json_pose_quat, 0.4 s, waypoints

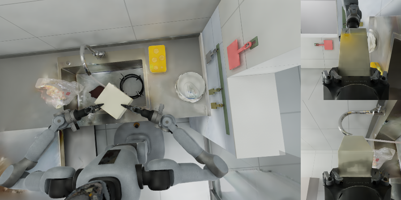R 335 -36 216, 44 90 0, 0 0 -100, 78. L 347 77 218, 27 -96 -1, 0 1 -100, 78. Camera 301 -244 1191, 5 4 -100, -9 -99 -5
{"right": {"position": [0.335, -0.036, 0.216], "rotation": [0.688, -0.690, 0.160, -0.157], "gripper": 0.078}, "left": {"position": [0.347, 0.077, 0.218], "rotation": [0.094, -0.095, 0.703, -0.699], "gripper": 0.078}}

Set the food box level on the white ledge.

{"right": {"position": [0.334, -0.035, 0.216], "rotation": [0.689, -0.690, 0.159, -0.155], "gripper": 0.037}, "left": {"position": [0.347, 0.076, 0.218], "rotation": [0.094, -0.091, 0.702, -0.701], "gripper": 0.102}}
